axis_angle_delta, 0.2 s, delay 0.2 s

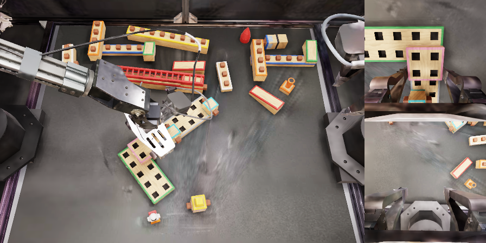R -4 -278 287, -1 31 -95, 100 2 -1, 54. L -1 87 29, -1 4 -100, 78 63 2, 62. Camera -254 2 729, 41 0 -91, 1 -100 0

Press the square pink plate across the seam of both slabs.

right position: 0.0 0.0 0.0; gripper: 5.3
left position: 0.0 0.2 -0.5; rotation: 0.90 0.28 0.35 0.6; gripper: 2.1
